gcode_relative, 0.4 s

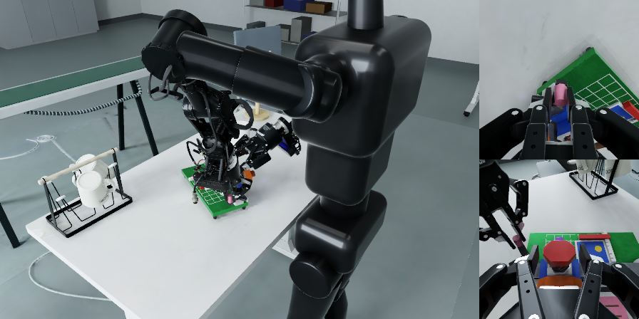R 304 56 119, 39 78 -50, 89 -45 -1, 59. L 253 142 79, 12 -32 -94, 95 32 1, 20. Camera -257 801 704, 50 -69 -52, -81 -59 0

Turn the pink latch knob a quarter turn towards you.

T1 G91 G1 X0.0 Y0.0 Z0.0 A0.0 B0.0 C0.0 S57.7
T2 G91 G1 X-9.4 Y-3.9 Z0.5 A0.0 B0.2 C11.0 S19.0
